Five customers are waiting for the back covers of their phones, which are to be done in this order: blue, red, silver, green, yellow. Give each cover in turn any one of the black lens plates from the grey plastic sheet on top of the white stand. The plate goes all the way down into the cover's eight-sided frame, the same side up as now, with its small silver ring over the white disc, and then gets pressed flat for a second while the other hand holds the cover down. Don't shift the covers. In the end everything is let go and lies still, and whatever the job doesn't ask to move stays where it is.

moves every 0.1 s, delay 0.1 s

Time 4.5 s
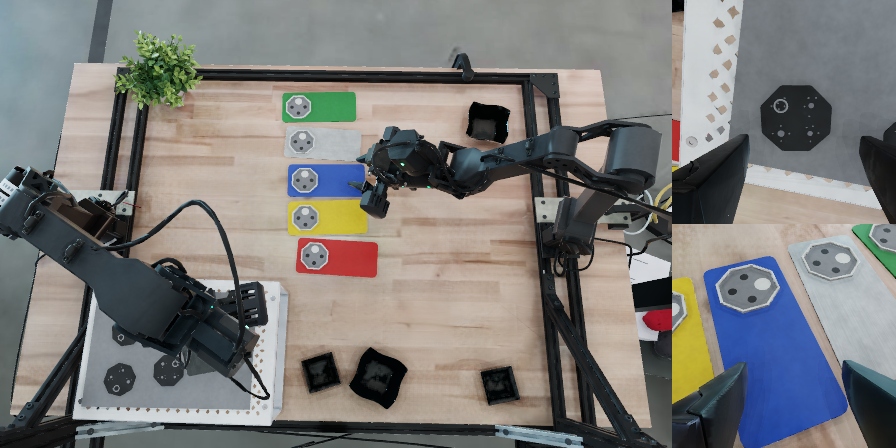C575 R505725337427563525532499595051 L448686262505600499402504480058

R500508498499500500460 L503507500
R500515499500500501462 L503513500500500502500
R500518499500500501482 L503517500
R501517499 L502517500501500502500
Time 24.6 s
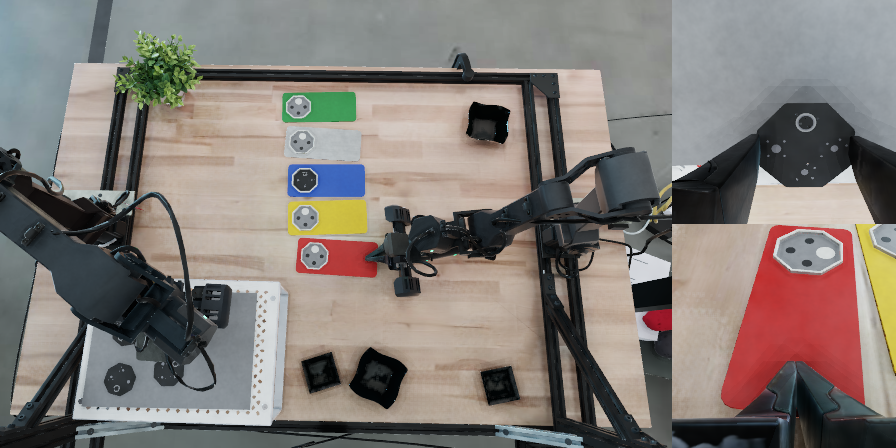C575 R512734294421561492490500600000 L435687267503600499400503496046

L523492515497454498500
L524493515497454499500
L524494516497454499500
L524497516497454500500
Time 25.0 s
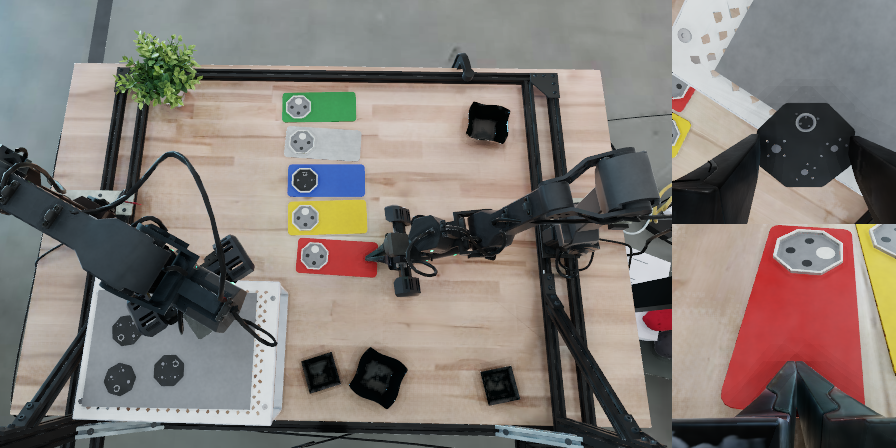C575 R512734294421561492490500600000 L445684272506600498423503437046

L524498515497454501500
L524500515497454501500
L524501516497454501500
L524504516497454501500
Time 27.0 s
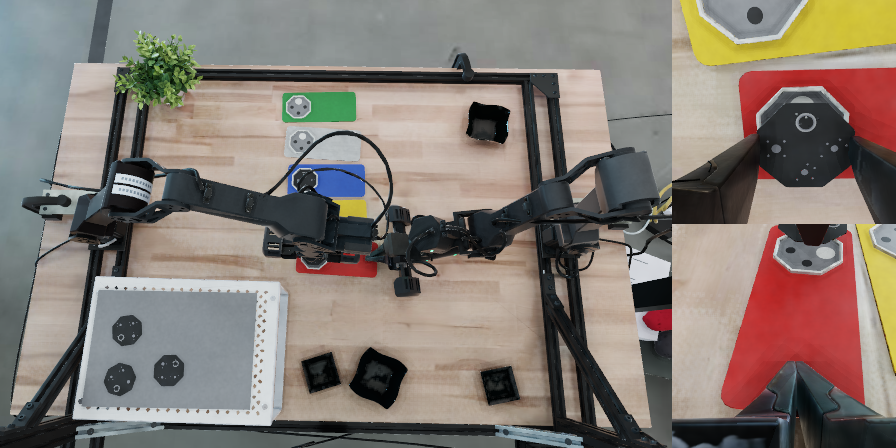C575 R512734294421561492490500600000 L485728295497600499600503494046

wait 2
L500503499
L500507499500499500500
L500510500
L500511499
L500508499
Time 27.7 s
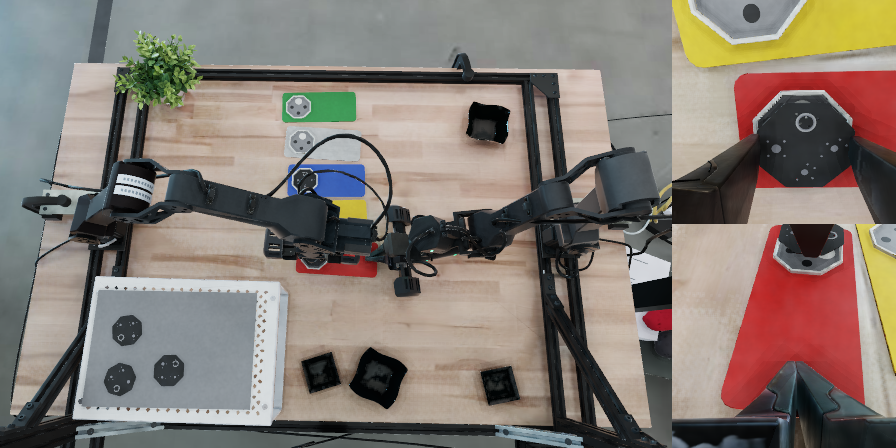C575 R512734294421561492490500600000 L485731295498600499600502494046

L500505500
L500503500
hold
hold
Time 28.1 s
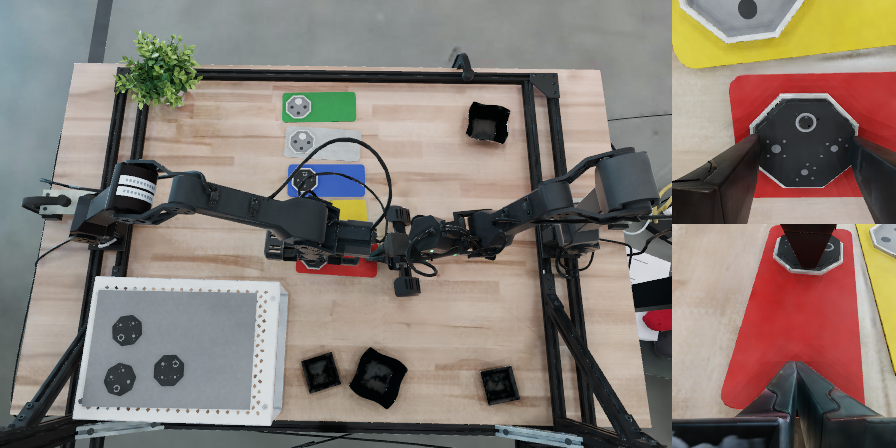C575 R512734294421561492490500600000 L485733295498600499600502494046

hold
hold
L500500501500499500514
L500500500500499500508
hold
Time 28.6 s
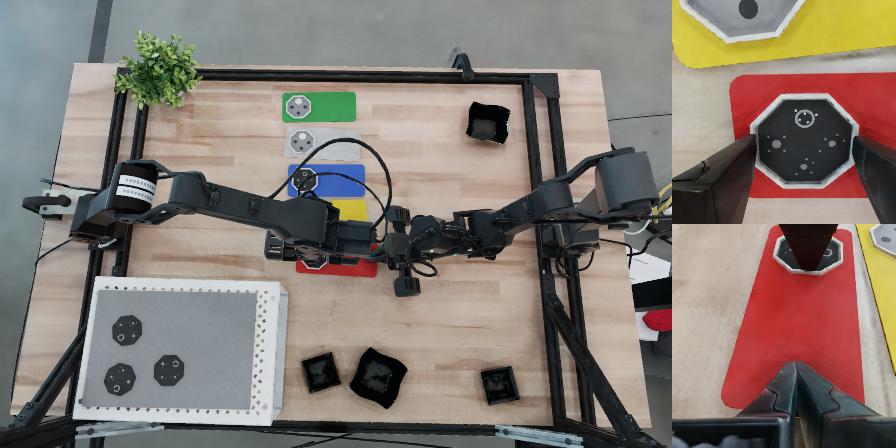C575 R512734294421561492490500600000 L485733295498600499600502495053

hold
hold
hold
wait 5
L499499500500500500460
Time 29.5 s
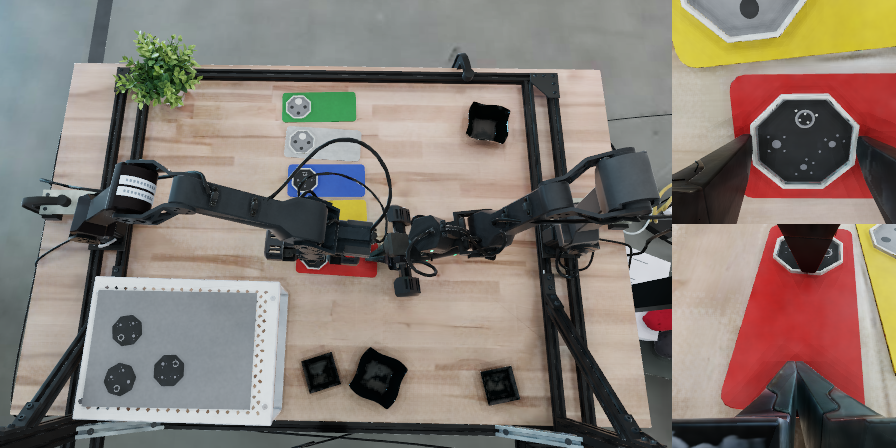C575 R512734294421561492490500600000 L485733295498600499600502495055

L499499500500500500460
L500499500500500500460
L500499500500500500479
L500500500500500500494
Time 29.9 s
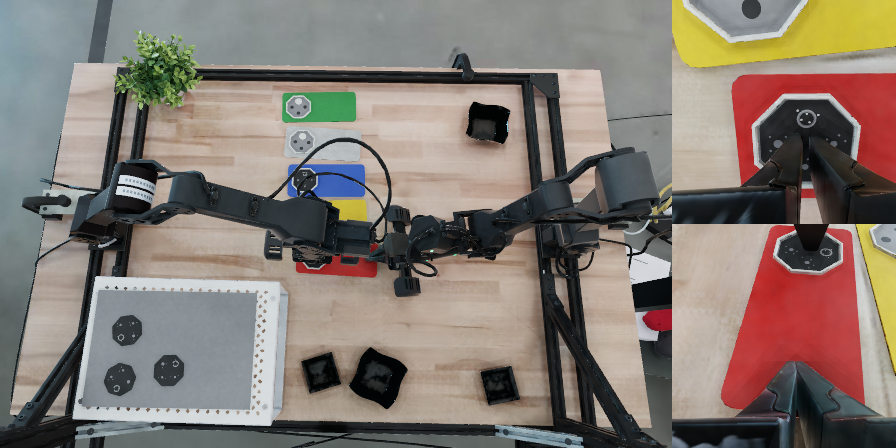C575 R512734294421561492490500600000 L484733295497600499600503495003

L500501500
L500503500
L500505500
L500505501
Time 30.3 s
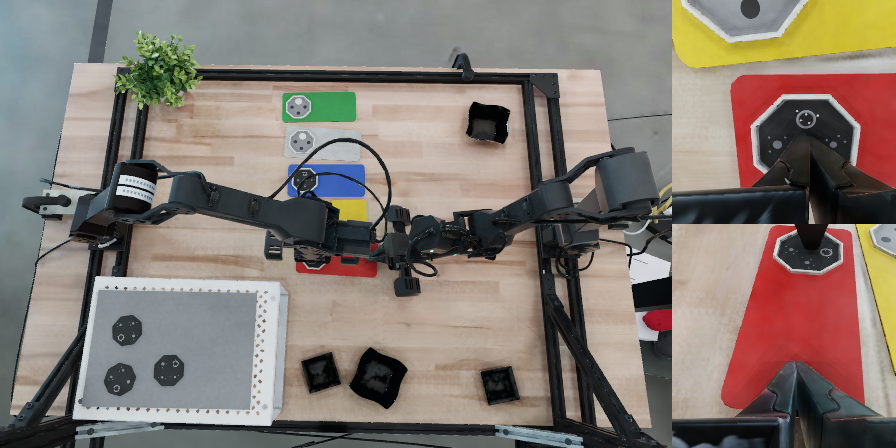C575 R512734294421561492490500600000 L484733295498600499600502495000

L500505500
L500504500
L499503500
L499503500
L499503500
L499503500
L499503500
L499503500
L499503500
L499503500
L499503500
R501502501 L499503500
L499503500
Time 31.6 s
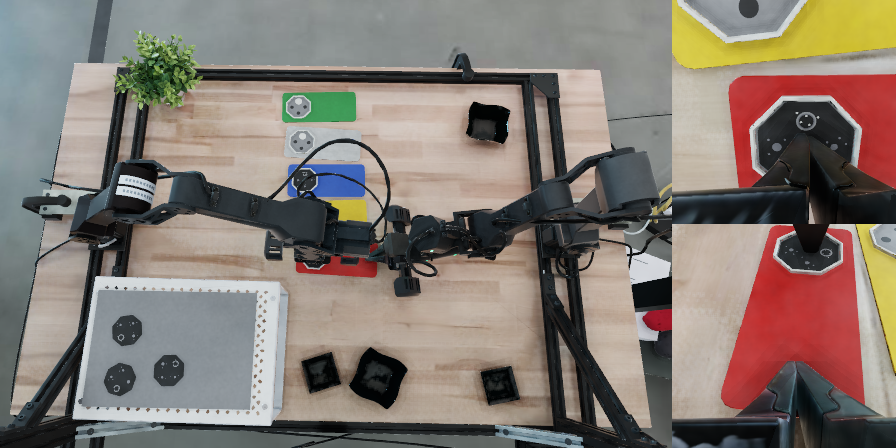C575 R512734294421561492490500600000 L484734295498600499600502495000

L499499500
L499495501
R497495499 L500492501
R493491499 L500489501
R493492499 L501493500
R496495500 L500497500
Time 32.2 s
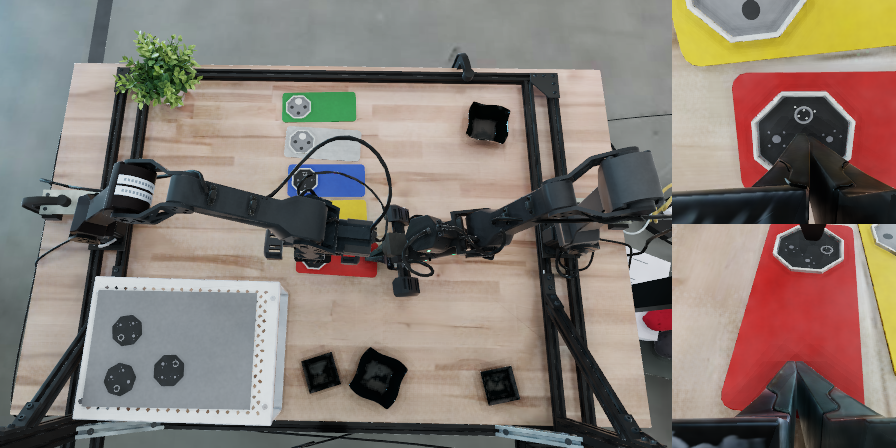C575 R512734294423563492490500600000 L484731295497600499600503495000

R498496500
R497496500
R498497500
R498497499
R498498500
R498498501
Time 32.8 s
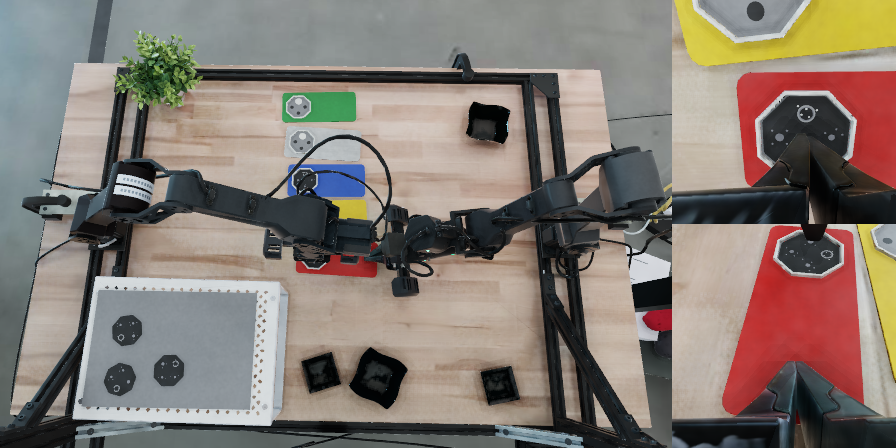C575 R511733294422563492490500600000 L484731295497600499600503495000

hold
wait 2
R499494505500502500500 L500491500500500500540
R499489513500504500500 L500481500500500500540
R496486529500509500500 L501459500500500499540
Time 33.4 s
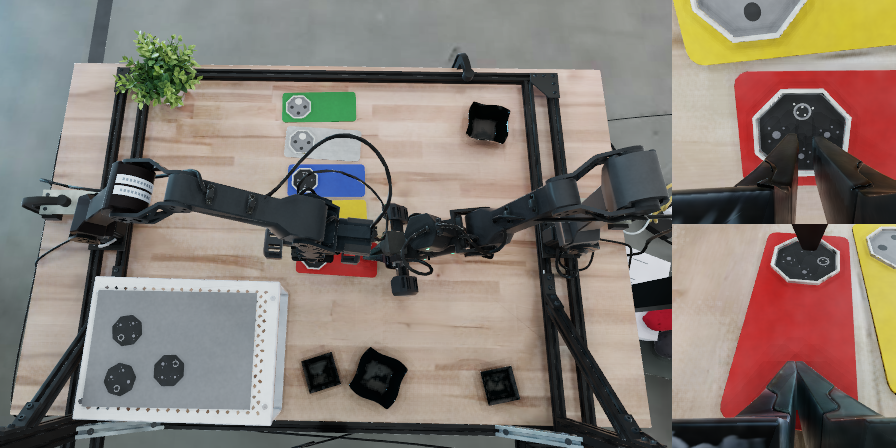C575 R511731295422562493491500600000 L485729295498600499600502495020

R494486543500512500500 L499444500500500499527
R493489550500514500500 L495435497500504498514
R493491550500514501500 L491434493500508497505
R492493550500514501500 L481441480500521495500
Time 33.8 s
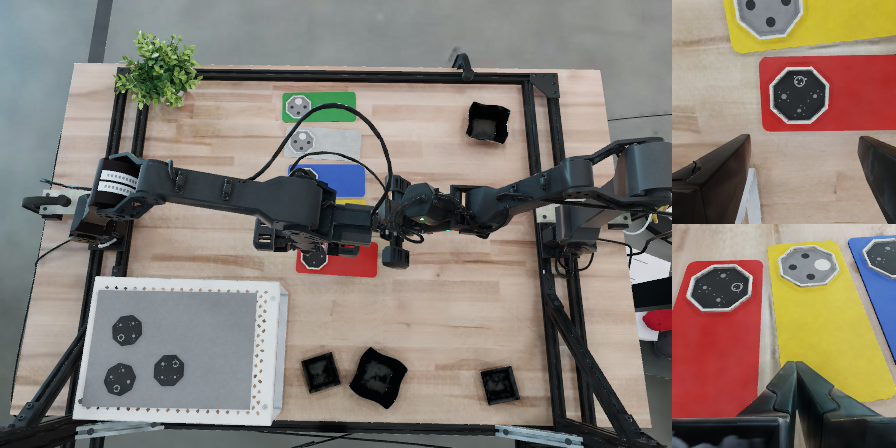C575 R509727311422562506508500600000 L483707294499600499600501493056

R492495551500513500500 L470449470500531494500
R493497551500513500500 L463465461501541495500
R493497551500513500500 L460475459502545496500
R492498551500512500500 L459486459502546498500
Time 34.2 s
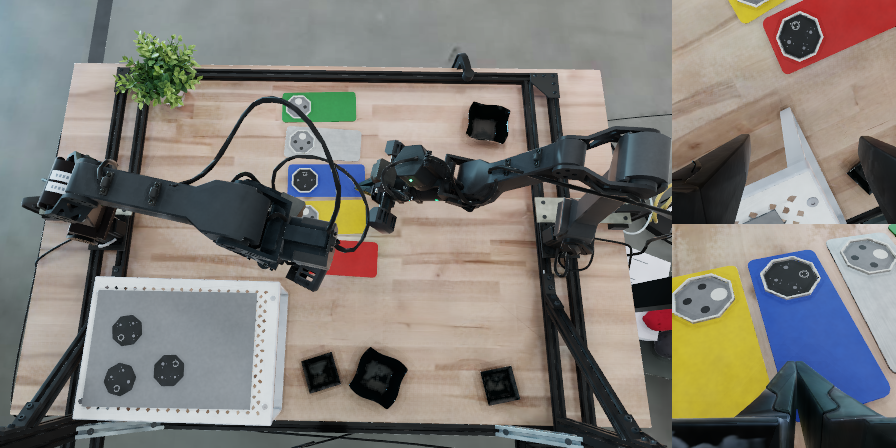C575 R506725331424562521526500596000 L471688282506600498586494449056

R492500551500512500500 L460491459502546498500
R494504549500511500500 L461496460503546499500
R494507545500510500500 L462499461503546500500
R496509531500506499500 L462502462503546500500
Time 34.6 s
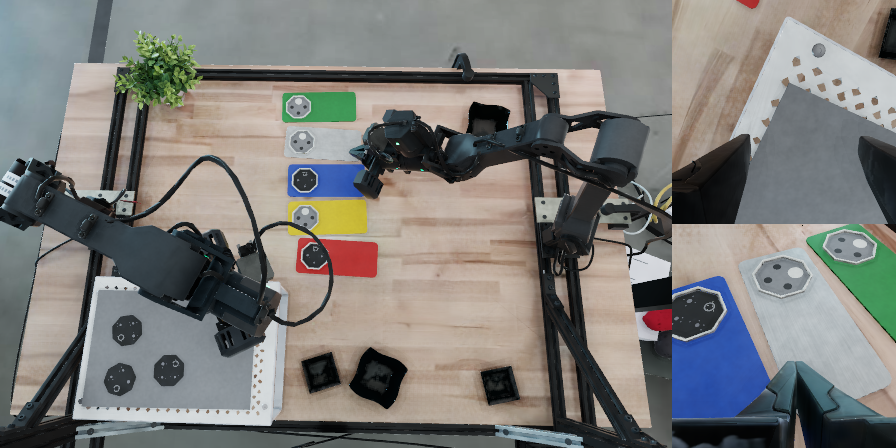C575 R503726350428562532541500591000 L454685265506600497537495407056

R497510519500504500500 L462504463503546501500
R498507507 L463507462504546501500
R500502503 L463509462504546501500
L467510466503541502500
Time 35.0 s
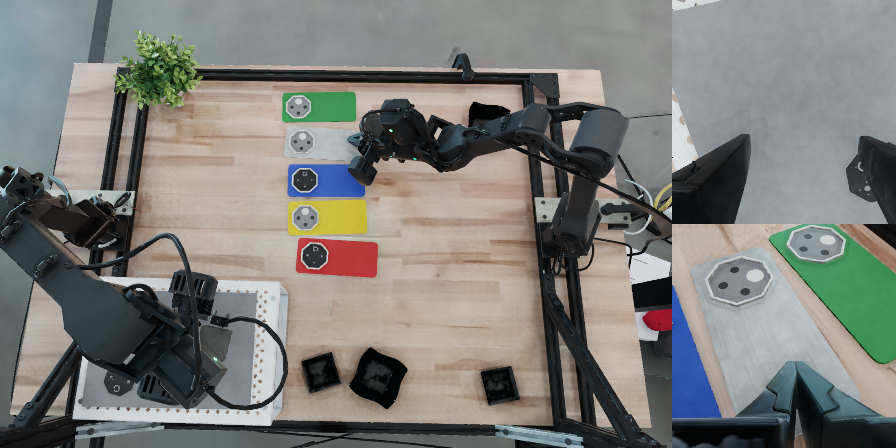C575 R502729357430562536546500589000 L438686251503600498474499404056

L471511471503536502500
L481510480502525501500
L487510486501517501500
L495506495501507500500
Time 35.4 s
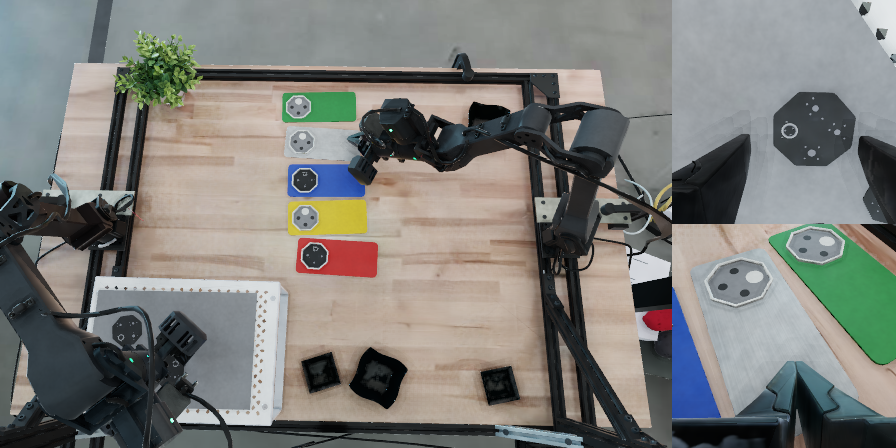C575 R502729357430562536546500589000 L427690241500600501434501425056

L498502498
hold
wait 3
R500504500 L501503500
R500508500 L501507501500498500500
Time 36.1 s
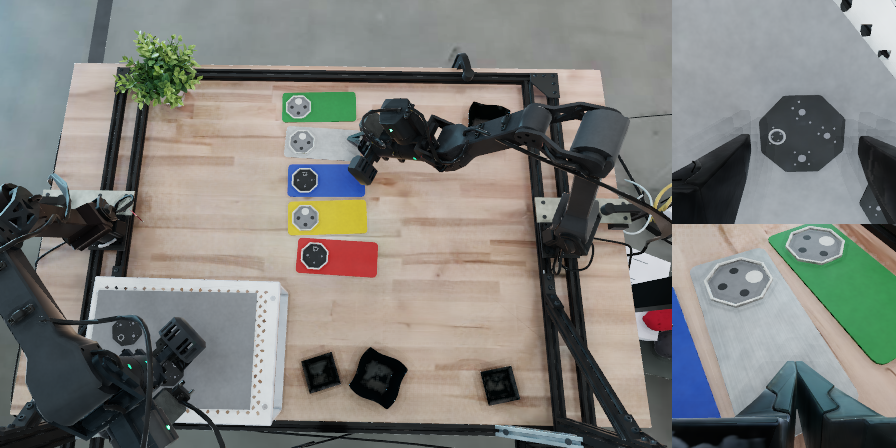C575 R502729357430562536546500589000 L426692240500600501431501427056

R501513499 L500509501
R502515499 L500508501
R503513499 L500506501
R504509498 L500504500
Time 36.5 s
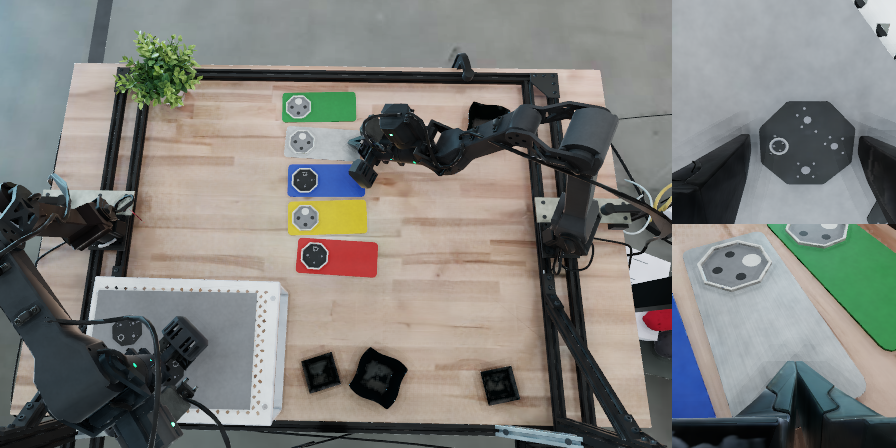C575 R503733357430562536546500589000 L426695241500600501433501426056

R503506498
R502505498
R502504499
R502504499
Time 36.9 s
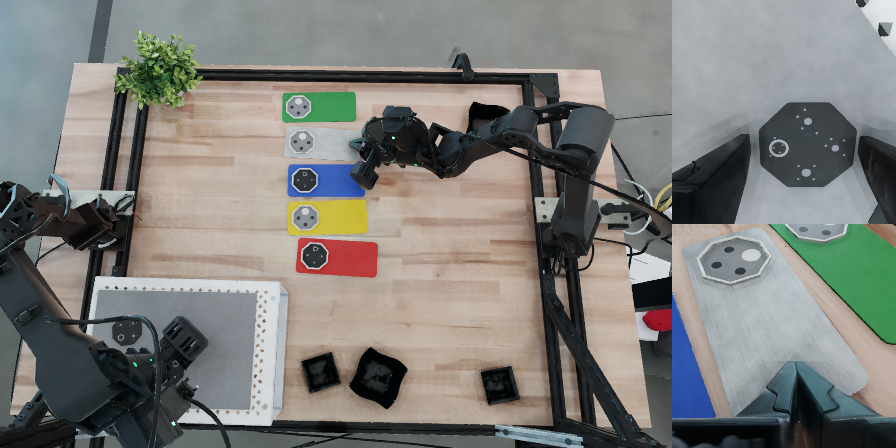C575 R503734357429561537546500589000 L426695241500600501433501426056

R502504498
R502503500
R502504498
R502503500
R501502499
R501502500
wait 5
L500501500501500501486
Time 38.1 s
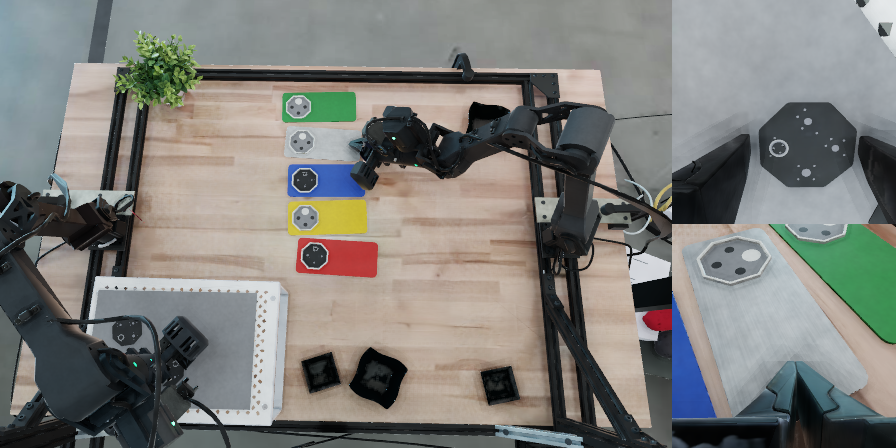C575 R503734357429560537546500589000 L426695241500600501433501426056

L501500500500500500486
L500500500500500500491
hold
hold
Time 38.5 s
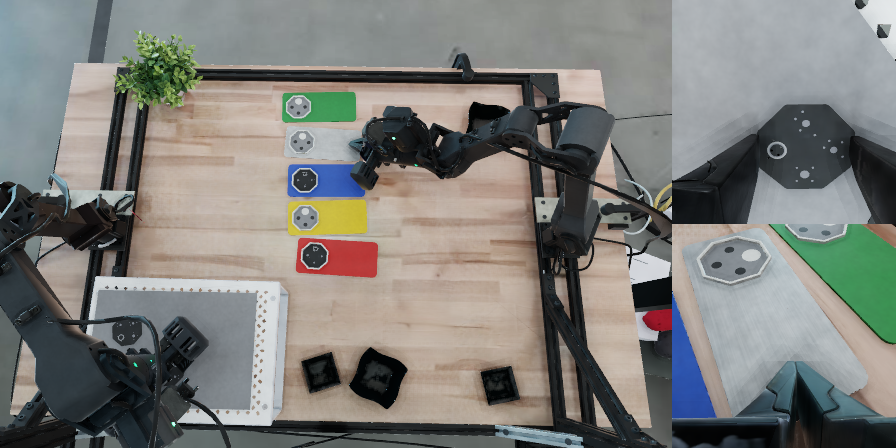C575 R503734357429560537546500589000 L426695241500600501433501426047

hold
L500501500500500500506
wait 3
L500490502
L501481503499500499500
L509470520496496496500
L515466537494494494500
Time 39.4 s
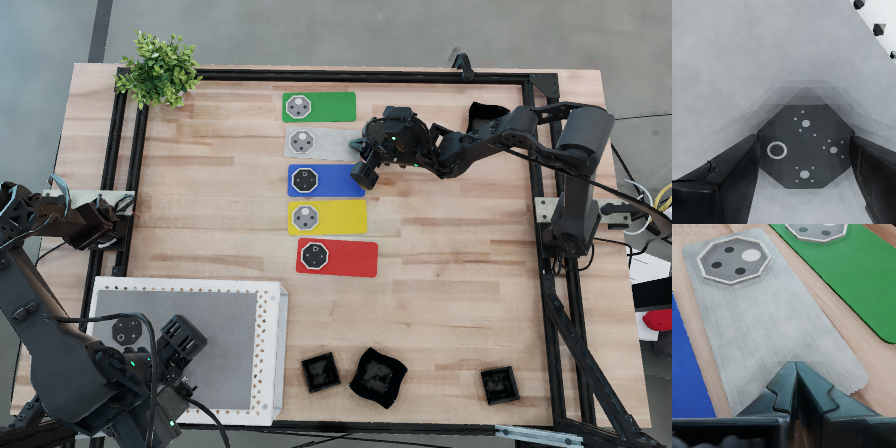C575 R503734357429560537546500589000 L427691242501600500434501425046

L521478555497490496500
L523493563500488499500
L524505565501485501500
L524509565502485502500
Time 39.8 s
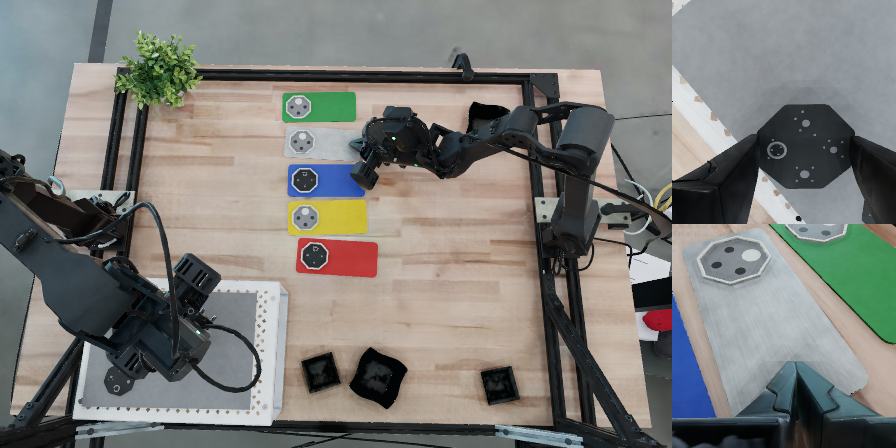C575 R503734357429560537546500589000 L436685264504600498445501416046

L523513563502485502500
L523515563501484502500
L524519562500485501500
L524521562500486501500
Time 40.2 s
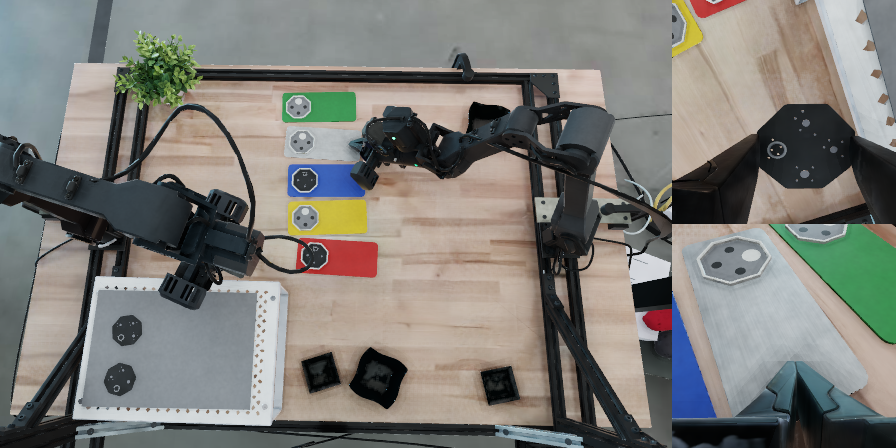C575 R503734357429560537546500589000 L446691289501600501465501406046

L523522562500487501500
L523522561500488500500
L523524561500489500500
L524525561500491500500
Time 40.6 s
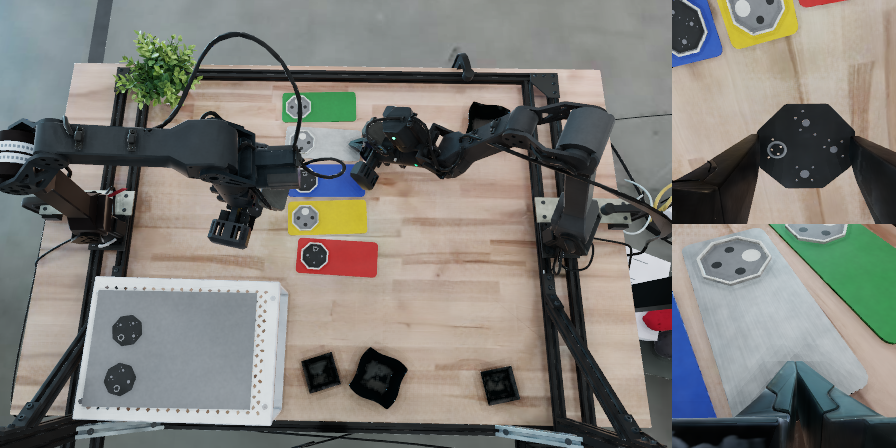C575 R503734357429560537546500589000 L456700313499600501482500402046

L523527560500493500500
L523527559501494499500
L523529558501496499500
L524530559501497499500
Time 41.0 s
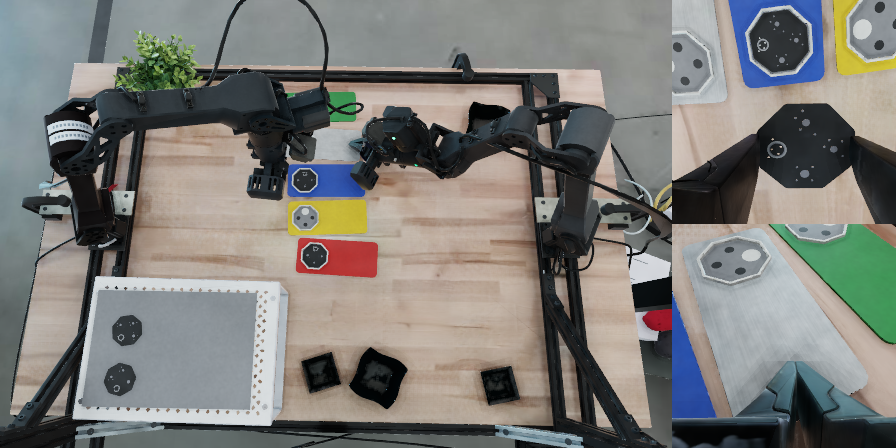C575 R503734357429560537546500589000 L465712337498600501492501400046

L521530552
L517528545
L512521528
L507516517
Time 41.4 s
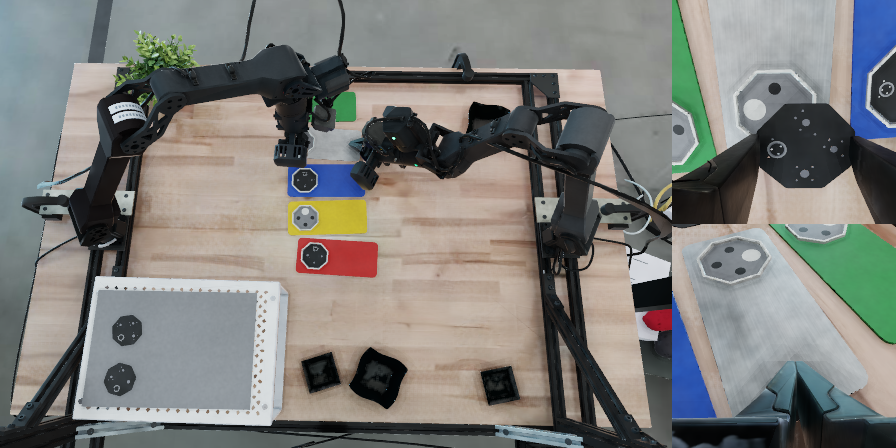C575 R503734357429560537546500589000 L473725356498600501494501400046

L504507506
L502501502
L501497501
L501497500
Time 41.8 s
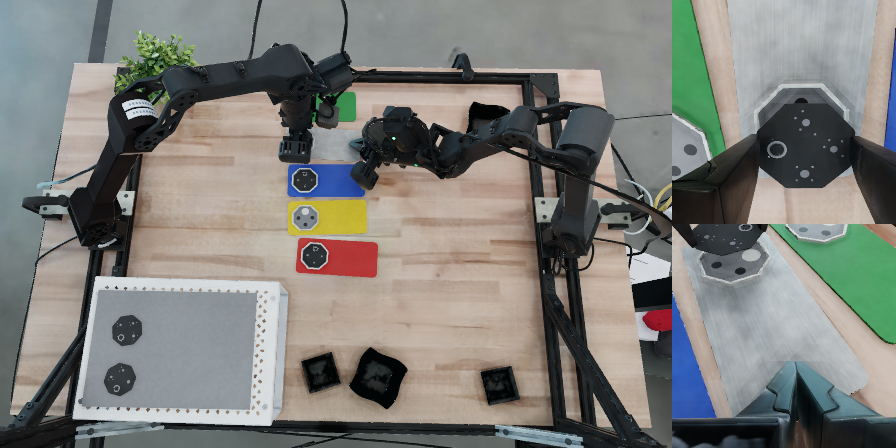C575 R503734357429560537546500589000 L474729359498600501494501400046

L501498500
L501498501
L501498501
L501498500
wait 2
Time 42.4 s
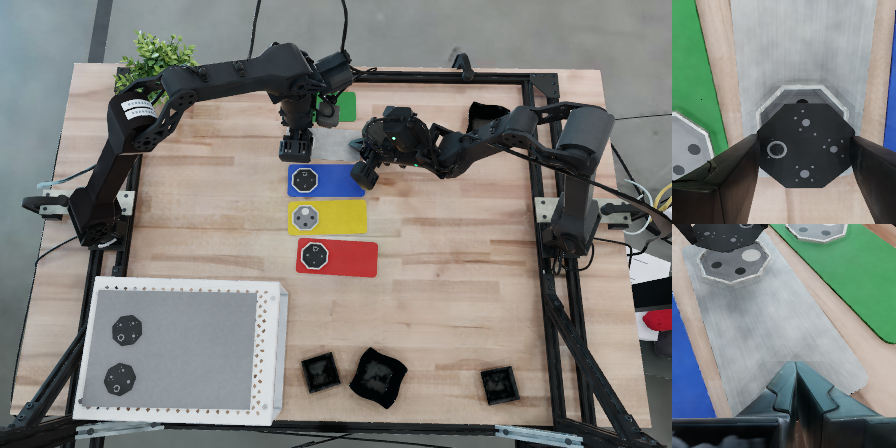C575 R503734357429560537546500589000 L474728359499600501494501400046

hold
hold
L501504500500499500500
L501508501
L500511502
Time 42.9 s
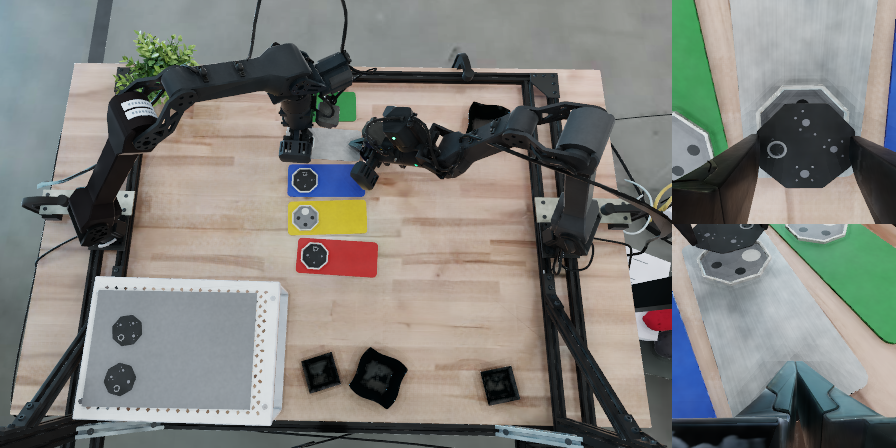C575 R503734357429560537546500589000 L474729359499600501494501400046

L500512501
L499509500
L499506500
L500503500
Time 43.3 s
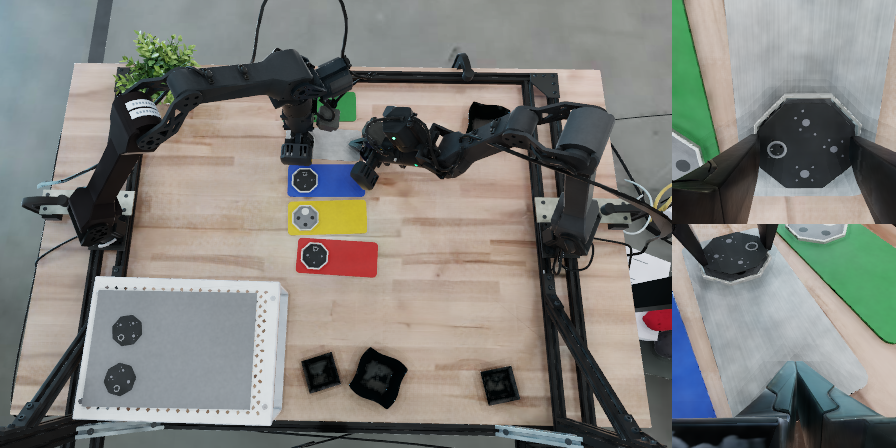C575 R503734357429560537546500589000 L474733359499600501495501400046

hold
hold
hold
hold
hold
hold
R501502500
hold
hold
hold
L500499499
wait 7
L500500500500500499514
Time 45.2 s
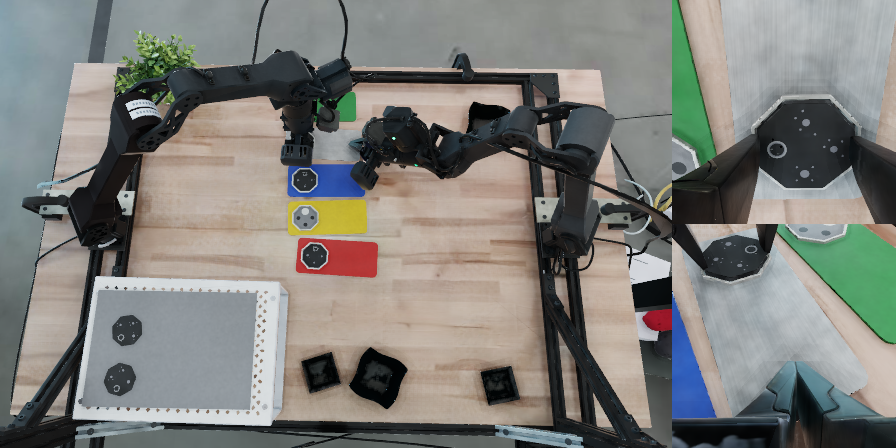C575 R503734357429560537546500589000 L474733359499600501495501400046

L499501500500500500508
hold
hold
hold
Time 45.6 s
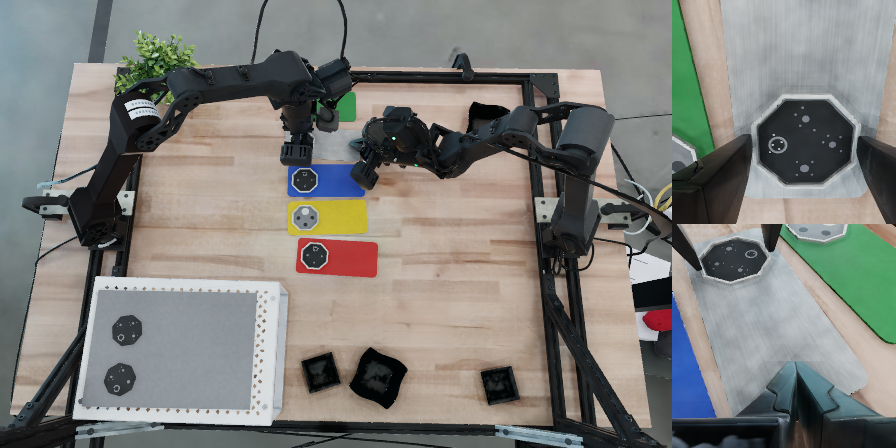C575 R503734357429560537546500589000 L474733359499600501495501400055

hold
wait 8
L501499500500500500460
L501498500500500499460
L500499500500500500460
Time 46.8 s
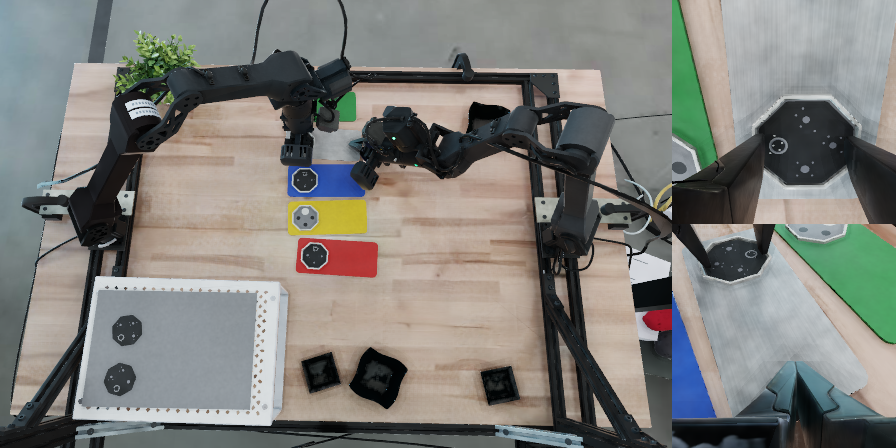C575 R503734357429560537546500589000 L474733359499600501495501400022

L500499500500500500478
L500499501500500500494
L500501500
L501503500
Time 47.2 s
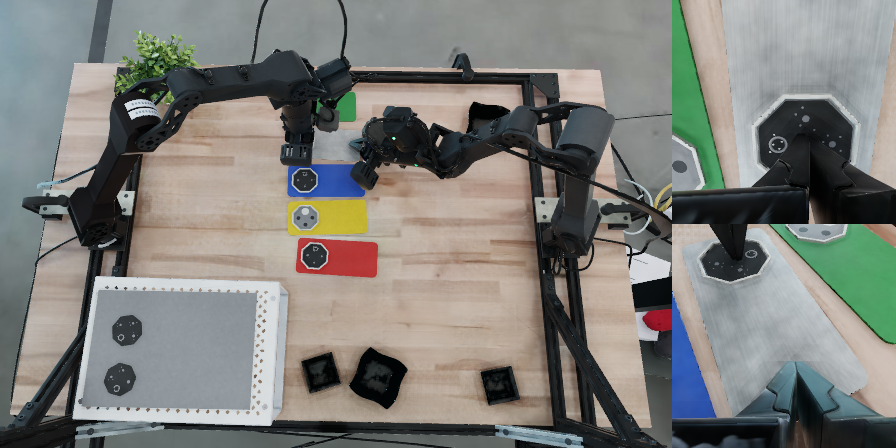C575 R503734357429560537546500589000 L474733359499600501495501400000

L500506499
L500505500
L499505500
L500503500
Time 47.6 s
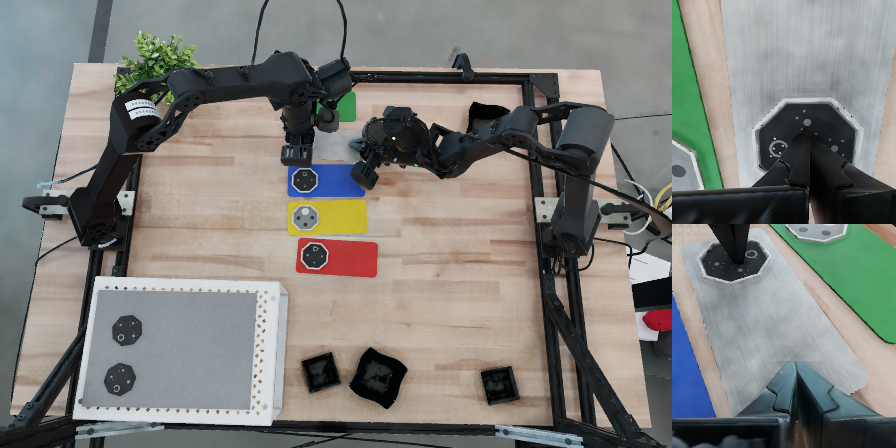C575 R503734357429560537546500589000 L474734359500600501495501400000

L499503500
L499503500
L500503500
L500503499
L499503500
L499503500
L499503499
L499503500
L499503500
L499503500
L500503500
L499499500
L499495499
R496495502 L499493500
R493489503 L500489500
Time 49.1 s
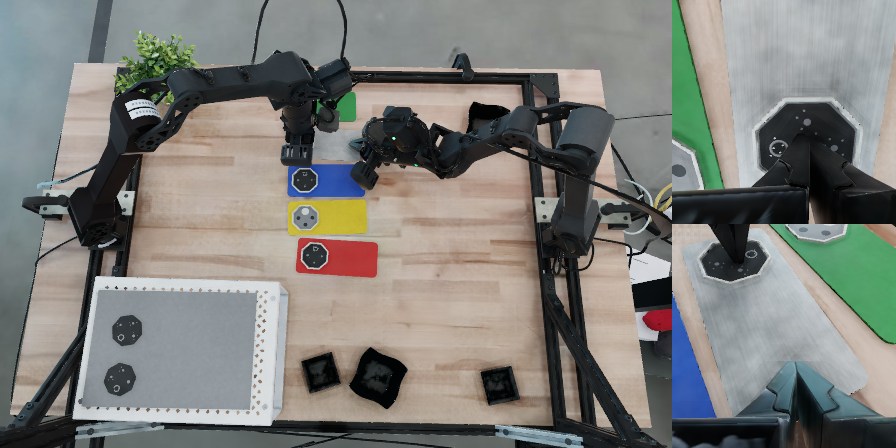C575 R503734357429561537546500589000 L474733359499600501495501400000

R494491502 L501493500
R497495501 L501497500
R497495502
R497495502
